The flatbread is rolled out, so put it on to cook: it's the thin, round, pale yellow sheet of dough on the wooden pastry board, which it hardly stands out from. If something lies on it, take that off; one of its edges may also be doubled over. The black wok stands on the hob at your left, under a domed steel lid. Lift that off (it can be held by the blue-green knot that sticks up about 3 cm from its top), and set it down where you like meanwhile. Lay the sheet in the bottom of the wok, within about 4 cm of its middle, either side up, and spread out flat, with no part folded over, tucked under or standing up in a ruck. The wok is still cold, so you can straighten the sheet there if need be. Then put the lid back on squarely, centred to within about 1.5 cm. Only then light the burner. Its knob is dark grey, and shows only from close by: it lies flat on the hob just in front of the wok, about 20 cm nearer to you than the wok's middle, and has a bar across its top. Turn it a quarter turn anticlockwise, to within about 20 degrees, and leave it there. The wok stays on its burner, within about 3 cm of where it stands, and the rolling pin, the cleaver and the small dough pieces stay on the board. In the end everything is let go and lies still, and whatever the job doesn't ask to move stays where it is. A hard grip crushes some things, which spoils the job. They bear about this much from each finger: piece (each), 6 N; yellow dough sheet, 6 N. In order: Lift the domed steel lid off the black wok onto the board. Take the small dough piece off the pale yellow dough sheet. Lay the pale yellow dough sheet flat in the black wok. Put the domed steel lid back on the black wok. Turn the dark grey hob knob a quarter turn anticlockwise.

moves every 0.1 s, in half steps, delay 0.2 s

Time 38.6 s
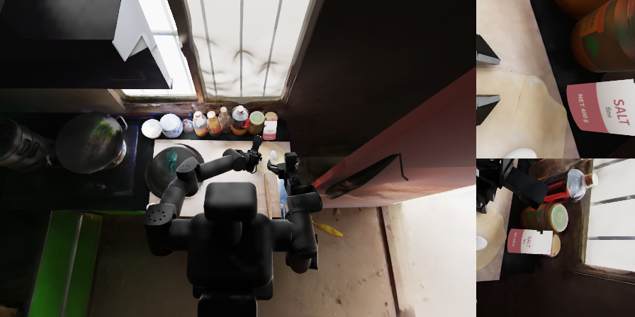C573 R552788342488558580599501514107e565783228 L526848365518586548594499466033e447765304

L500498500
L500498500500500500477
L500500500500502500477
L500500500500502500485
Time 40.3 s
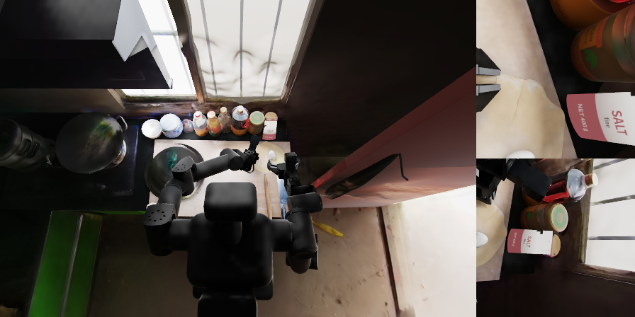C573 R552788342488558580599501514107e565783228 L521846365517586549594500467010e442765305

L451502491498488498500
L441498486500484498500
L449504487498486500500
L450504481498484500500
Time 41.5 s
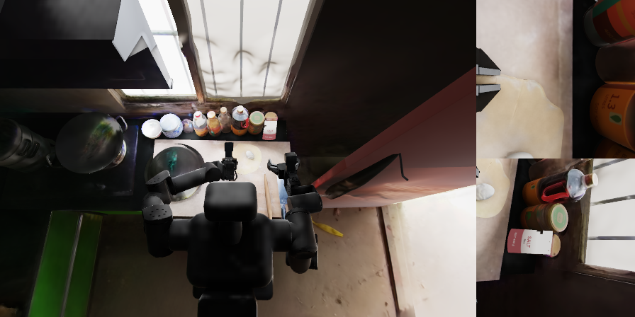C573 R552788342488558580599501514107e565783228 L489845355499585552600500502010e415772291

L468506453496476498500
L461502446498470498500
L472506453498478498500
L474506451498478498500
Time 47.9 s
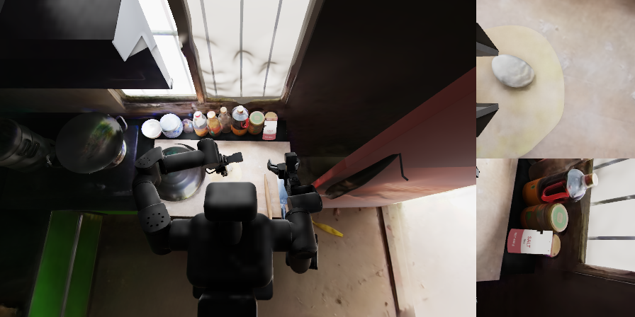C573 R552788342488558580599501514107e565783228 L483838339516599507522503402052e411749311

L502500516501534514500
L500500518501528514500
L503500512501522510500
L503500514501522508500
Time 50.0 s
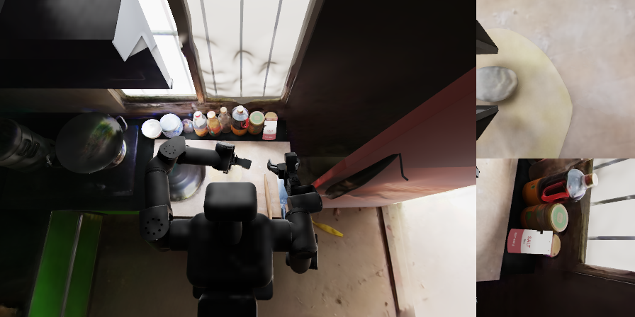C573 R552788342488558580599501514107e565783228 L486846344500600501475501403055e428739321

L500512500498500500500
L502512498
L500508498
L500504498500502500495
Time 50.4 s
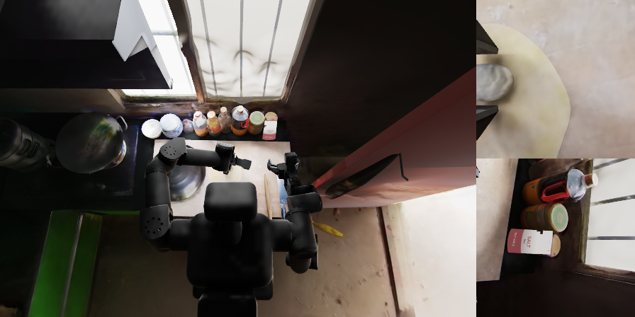C573 R552788342488558580599501514107e565783228 L487848343500600500475500403055e429741320

L500502498500502500495e496510496
L498500498500500500495e494510495
L498502496498498500495
L498500498500498500495
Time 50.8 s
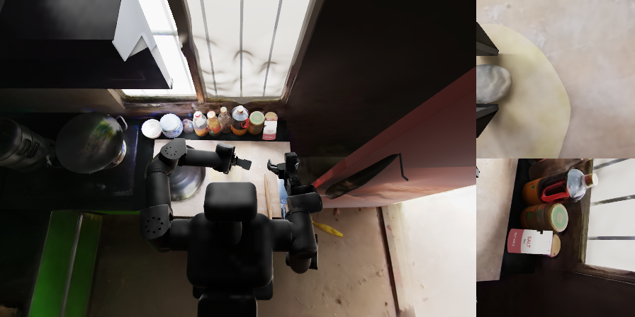C573 R552788342488558580599501514107e565783228 L487849343500600501474501403051e429742320

L498500500500500500495
L500500498500500500495
L500500502500500500495
L500500500500500500495
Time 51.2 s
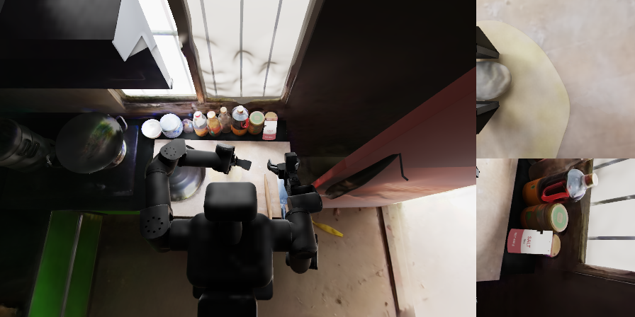C573 R552788342488558580599501514107e565783228 L487849343500600500475500403045e428743319

L500500502500500500495
hold
hold
hold
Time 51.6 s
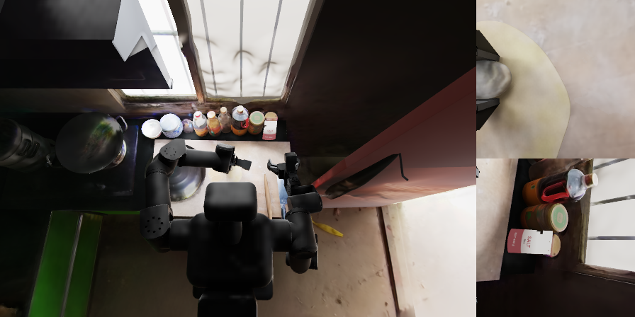C573 R552788342488558580599501514107e565783228 L487849343500600500475500403040e428742319

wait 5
L495472514500502500500
L489444527502506500500
L483458555502512500500
L476484568502516500500
L467498575504516502500e492492501
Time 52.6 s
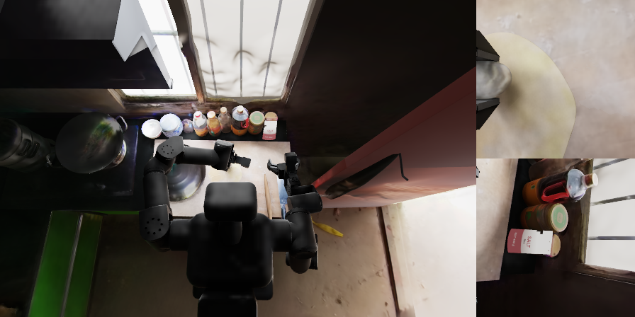C573 R552788342488558580599501514107e565783228 L486843346500600499472500404039e427739321

L479498548502510500500e492502497
L480504542500508500500
L481504548498514500500
L477502554500512502500
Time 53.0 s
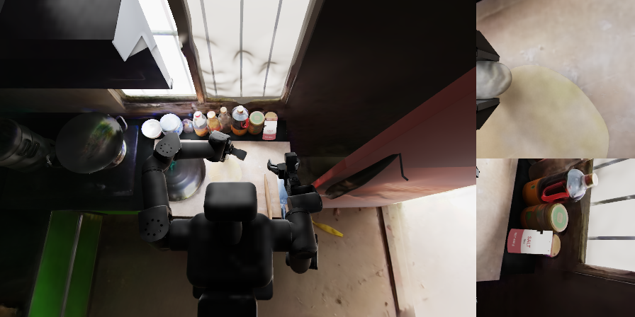C573 R552788342488558580599501514107e565783228 L481842359500600501462501408039e425736321

L484500545502510500500
L491500527502508500500e500512496
L495510516500506500500e503520494
L500522504498506498500
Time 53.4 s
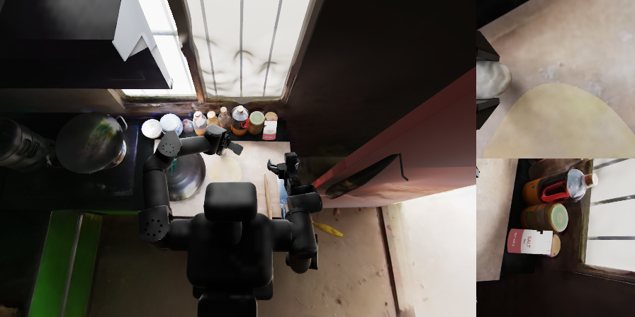C573 R552788342488558580599501514107e565783228 L477843368500600501454501411039e427736322

L498522504
L502518502500506500500
L502514502
L502512500500504500500
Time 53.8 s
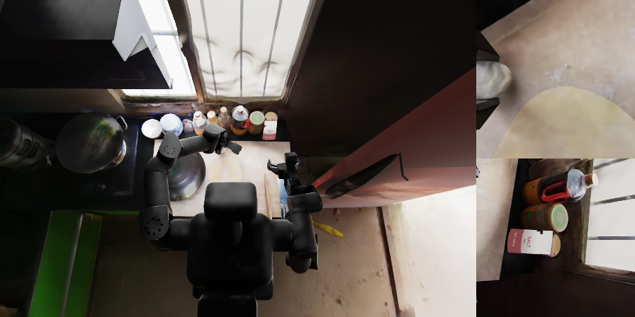C573 R552788342488558580599501514107e565783228 L476846370500600501450501413039e428739321

L504512500
L502512500500504500500e505518492
L502510500e503520492
L502508498
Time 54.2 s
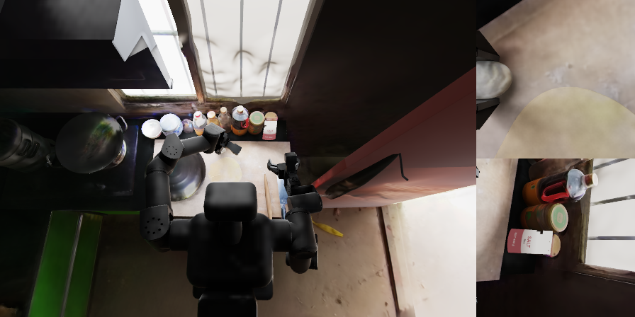C573 R552788342488558580599501514107e565783228 L476848371500600501448501415039e429741320

L500504500498500500515
L502500500500502500515
L506500499500502500511
L506500497
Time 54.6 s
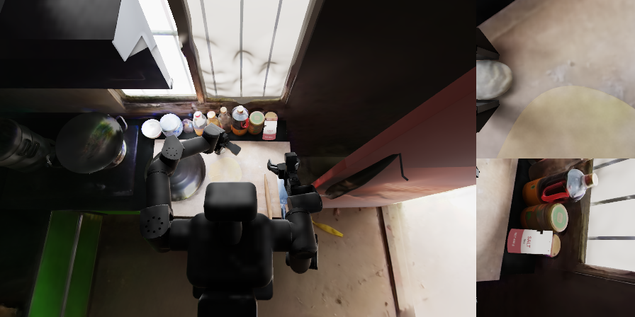C573 R552788342488558580599501514107e565783228 L476849371500600500447500415047e429743319

L504500498
hold
hold
hold
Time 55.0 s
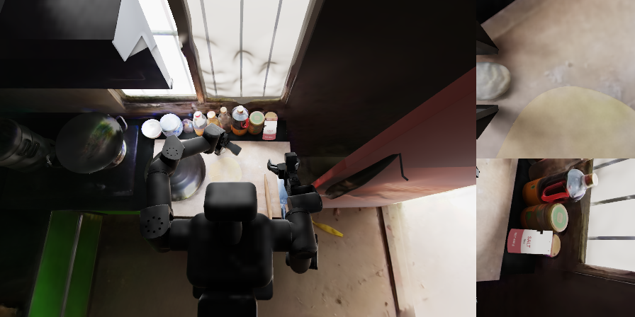C573 R552788342488558580599501514107e565783228 L476849371500600500447500415054e429742319

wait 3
L505460494
L509420491500502500500
L528436483502514498491
L545474468502524498491
L546498456500524500494e504510496
L550500456500524500491e508516497
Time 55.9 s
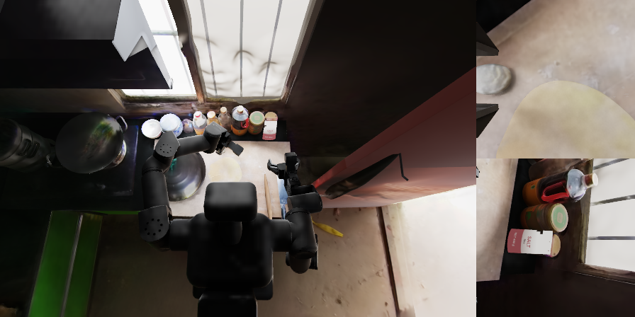C573 R552788342488558580599501514107e565783228 L480839367500600500441500419049e426737321

L555504453498522498491
L550504455500522498494
L533502469500516500500
L522510478500512500494
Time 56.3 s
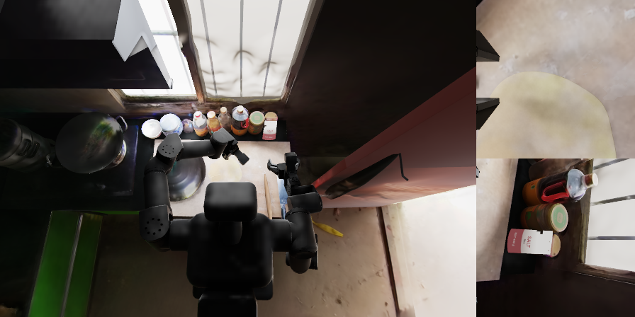C573 R552788342488558580599501514107e565783228 L490840358500600500429500430039e428739321

L520516482500512500494
L518518482500512500500e507524491
L515514487500510500500e503524490
L513512485498506498500
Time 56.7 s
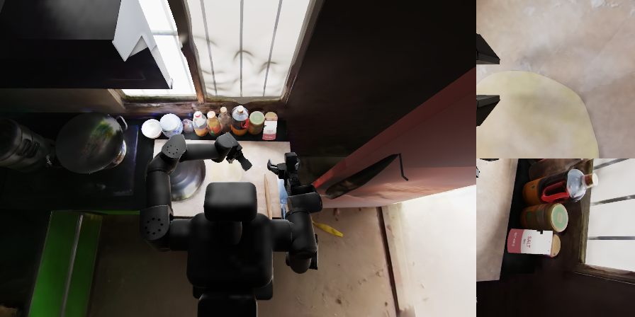C573 R552788342488558580599501514107e565783228 L495842354500600500422500437033e431740321

L511510491
L509506493502504500500
L507506495
L507506495500504500500
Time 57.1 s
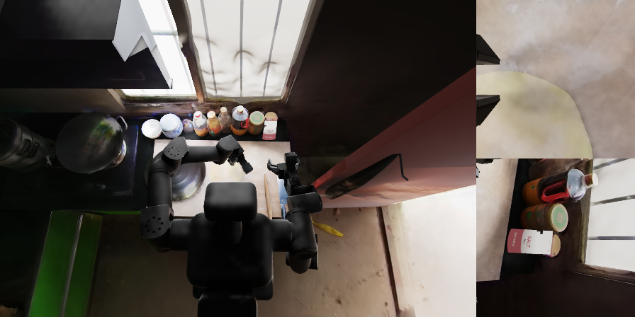C573 R552788342488558580599501514107e565783228 L497844351500600500419500441033e432743319

L509506495500506500500e501516492
L507506495e499518492
L507506493
L500502500
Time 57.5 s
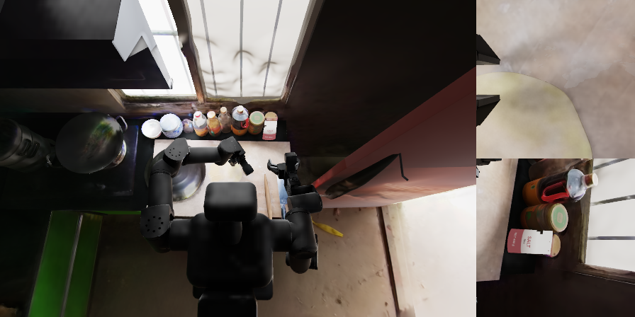C573 R552788342488558580599501514107e565783228 L499845350499600500417500444033e433745319

L500498504
L500498504
L500498504
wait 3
L498504500500502498500
L498508500
L498512498500504500500
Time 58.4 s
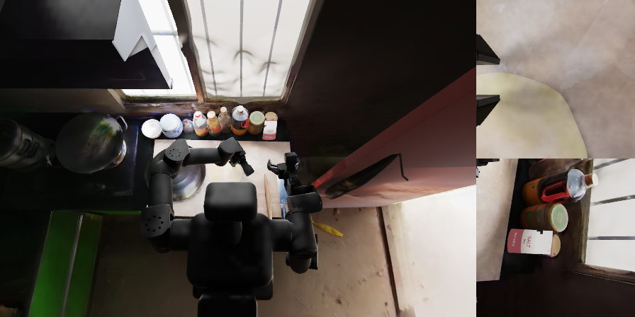C573 R552788342488558580599501514107e565783228 L499846350500600500417500444033e433746318

L498510496
L503510494
L502510496e501518490
L502510496e499520490
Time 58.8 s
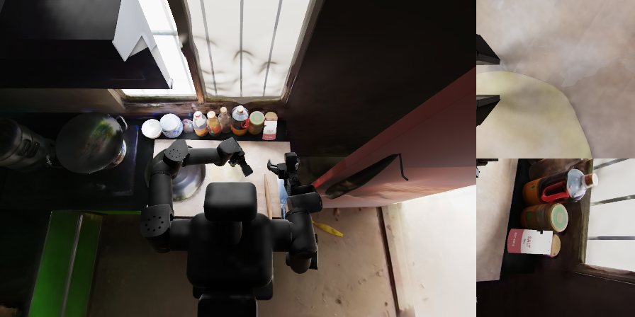C573 R552788342488558580599501514107e565783228 L499847350501600500416501445033e432746318

L503510494
L500508496
L500508498
L502508498
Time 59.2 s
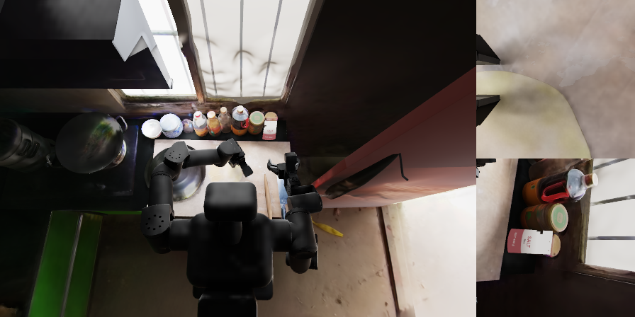C573 R552788342488558580599501514107e565783228 L499849350500600500416501445033e433749317

L504508498
L500500500
hold
hold
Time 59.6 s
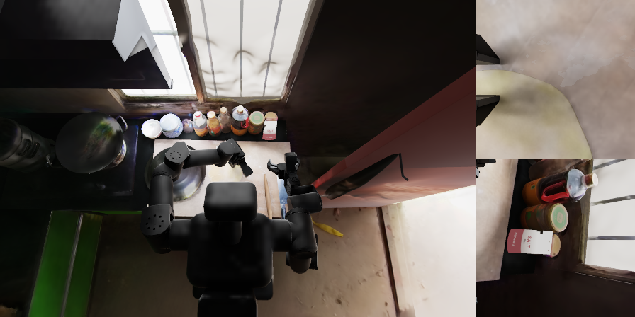C573 R552788342488558580599501514107e565783228 L498849350500600500416500445033e433749316

hold
hold
L500498500
L500498500500500500477
L500498500500500500477
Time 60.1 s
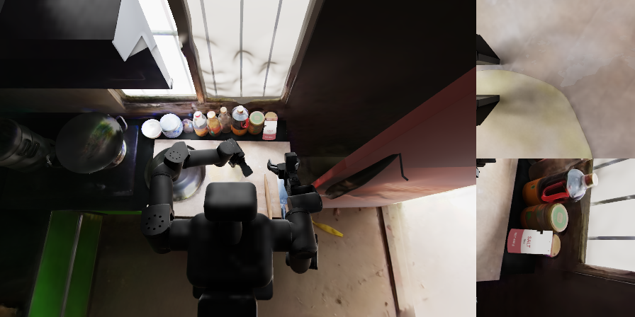C573 R552788342488558580599501514107e565783228 L498849350501600500416501446033e433749316

L502500500500500500485
hold
hold
hold
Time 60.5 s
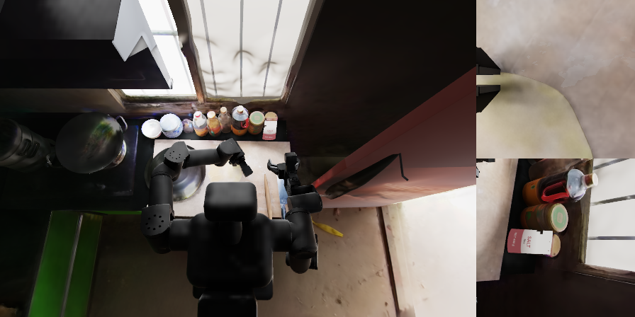C573 R552788342488558580599501514107e565783228 L499849350501600501416501446011e433749317

hold
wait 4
L484456495
L469412491
L459386504
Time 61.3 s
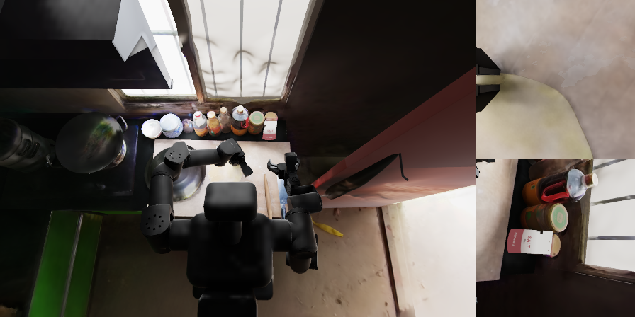C573 R552788342488558580599501514107e565783228 L498848349500600500416500446010e431748317

L459382506
L461382506e426456497
L461382504e430460491
L457386504
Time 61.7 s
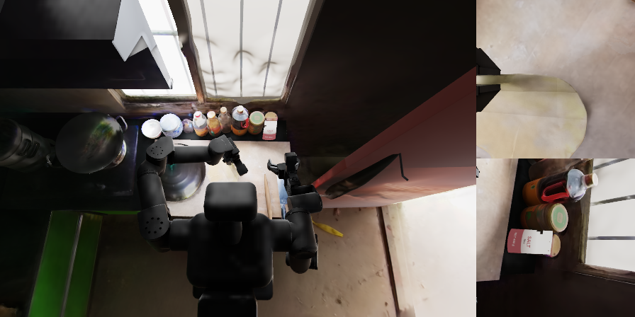C573 R552788342488558580599501514107e565783228 L490828346499600499416499446010e417738318

L451390503
L435398508510486499500
L425404509516472501500
L415414504516468501500
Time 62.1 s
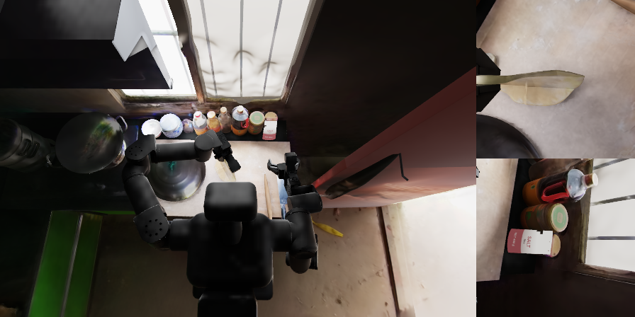C573 R552788342488558580599501514107e565783228 L480807345500600500417499444010e403730315

L411420504516470501500e424474449
L405424505516468501500e427476443
L407426503516468499500
L407424505518468502500
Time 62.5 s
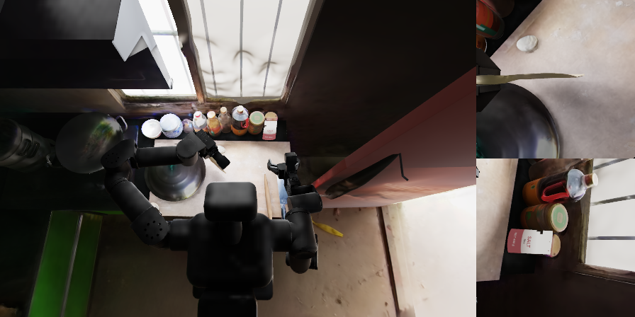C573 R552788342488558580599501514107e565783228 L463791345496600508431503427010e389723307

L407422505518468502500
L419434504516474501500
L429448507514478501500
L435456506512480501500
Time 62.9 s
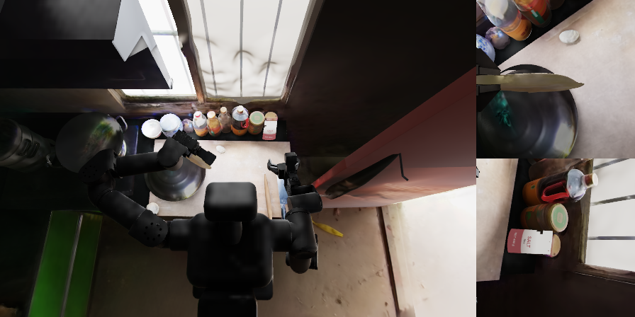C573 R552788342488558580599501514107e565783228 L444777344492598517449510415010e377718296

L457468506508486501500
L455472506508486501500
L441470507508480501500
L429466507508476499500
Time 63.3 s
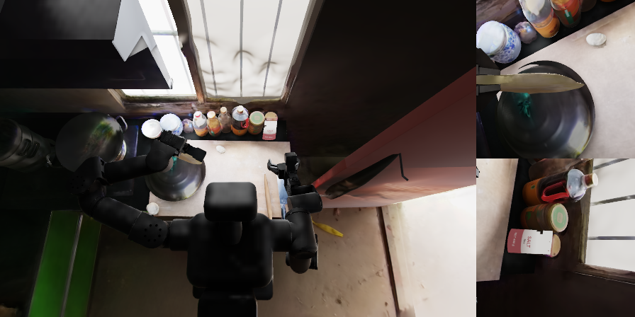C573 R552788342488558580599501514107e565783228 L433771345488597520460514410010e371715287

L453474506506486499500
L451480505504486498500
L435482508504482498500
L423480511506476499500
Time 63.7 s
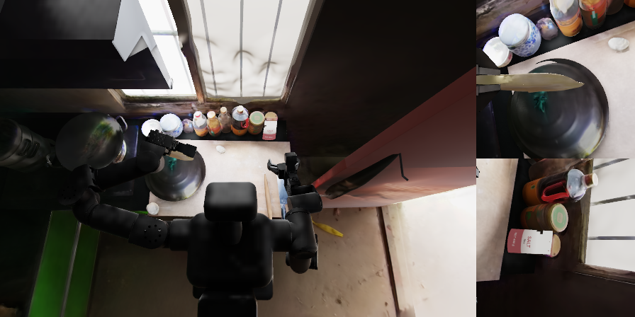C573 R552788342488558580599501514107e565783228 L422767345486597521471517406010e368714279

L449484507504484500500
L449486507504486498500
L435488508504482498500
L421486509504476498500
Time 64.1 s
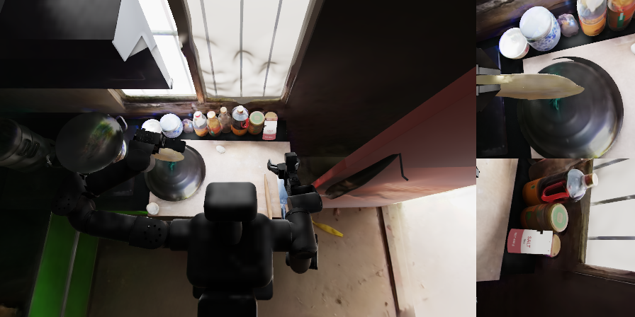C573 R552788342488558580599501514107e565783228 L410765345484597520483518403010e365713272

L449488507502486498500
L447488507504486500500
L435488508504482500500
L423486509504478498500
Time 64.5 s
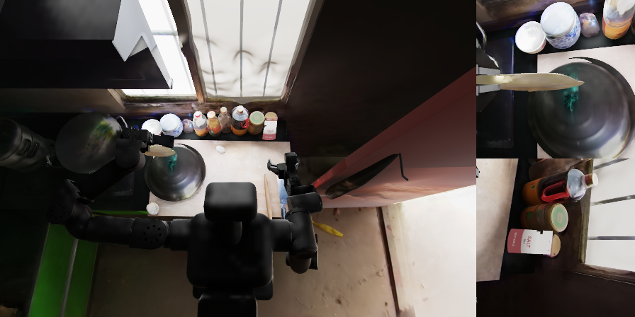C573 R552788342488558580599501514107e565783228 L399764346483597519495518402010e363713266

L447488507504484498500
L447488505504484500500
L435488506504482498500
L423486509504478498500
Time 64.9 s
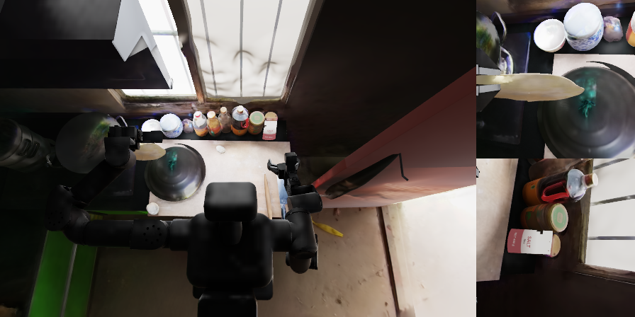C573 R552788342488558580599501514107e565783228 L387763347482597517507519402010e363712262

L447488507504484500500
L449488505502486500500
L433488506502482498500
L421486507504478498500
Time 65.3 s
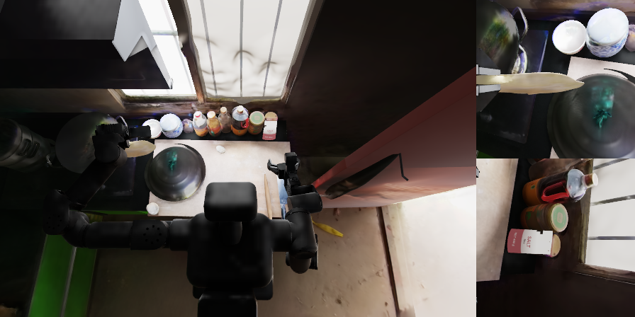C573 R552788342488558580599501514107e565783228 L375762348480597516519520404010e362712259

L447488505504486500500
L449488505504486500500
L435486506504482498500
L425486507504478498500
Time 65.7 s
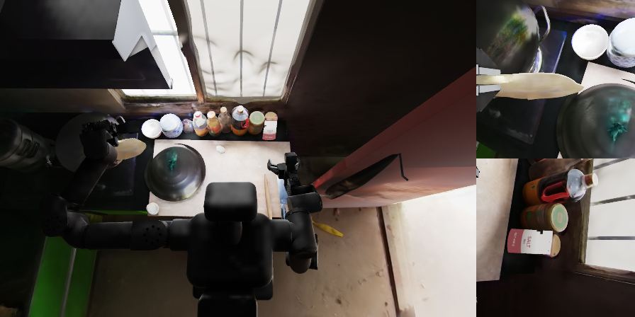C573 R552788342488558580599501514107e565783228 L363761349480597514530520407010e362712259

L449488507504484500500
L451488507504486500500
L437486508504482498500
L425486509504480498500
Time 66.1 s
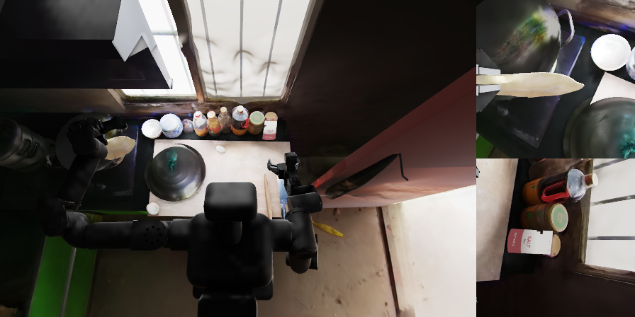C573 R552788342488558580599501514107e565783228 L351760349479597512542520411010e362712259

L453488508502488500500
L453488508502486500500
L437488510504482498500
L429486507504480498500
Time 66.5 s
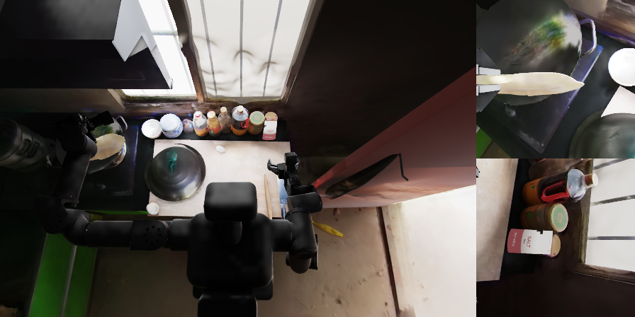C573 R552788342488558580599501514107e565783228 L339759350479597510552520417010e363712261

L451488505502486500500
L461488508502490500500
L463490509504490500500
L463490507504490500500
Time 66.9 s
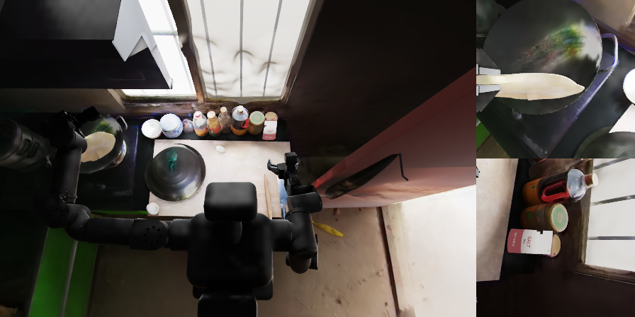C573 R552788342488558580599501514107e565783228 L328758350479597508562520424010e363712266

L471490505502492500500
L477490506502494500500
L482490504502496500500
L484492504502496500500
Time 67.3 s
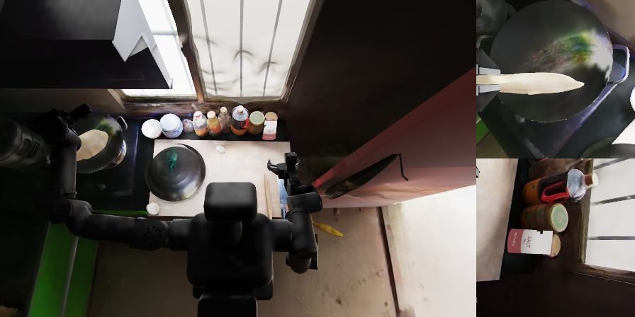C573 R552788342488558580599501514107e565783228 L321758351478597507567520428010e364711269

L486492505
L489492505502496500500
L489492505
L487492505504496500500
